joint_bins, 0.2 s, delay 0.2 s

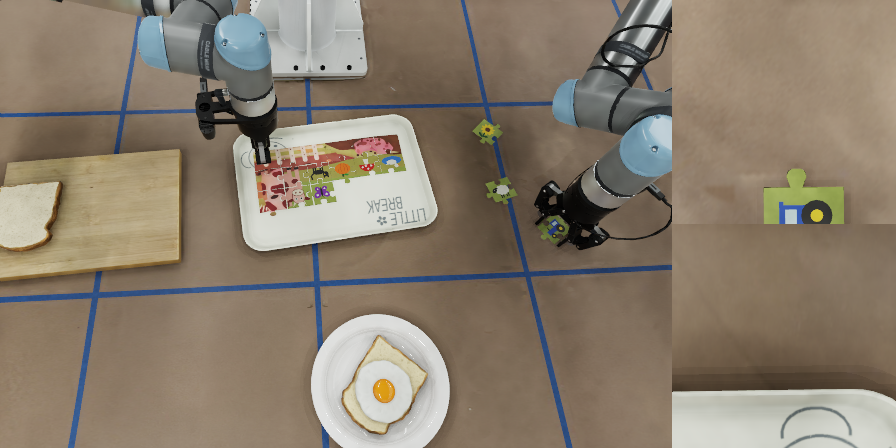R joints 20 -58 98 -88 103 160, 332 -104 17, 0 -1 -100, -99 -10 0, 0. L joints -51 -105 -84 -114 -123 186, 526 457 10, -1 0 -100, 85 53 0, 55. Camera 852 -40 828, -41 8 -91, 8 100 5

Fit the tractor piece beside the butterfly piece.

128 128 128 128 128 128 0 128 129 128 126 127 128 145
